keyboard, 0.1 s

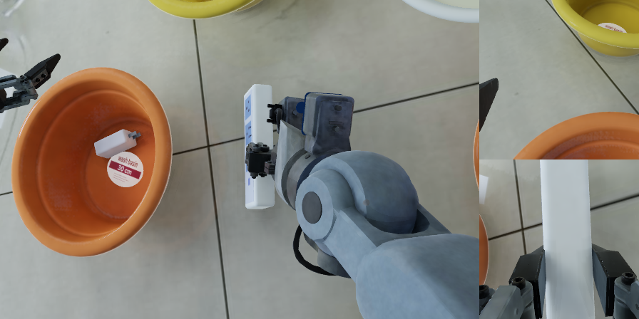R -221 649 142, -55 76 35, 81 58 2, 30. L -496 481 274, 29 57 76, 93 1 -37, 101. Camera 716, -36 92 18, 93 37 0

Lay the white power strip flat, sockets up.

R> a10 f3 w1 j4 x30
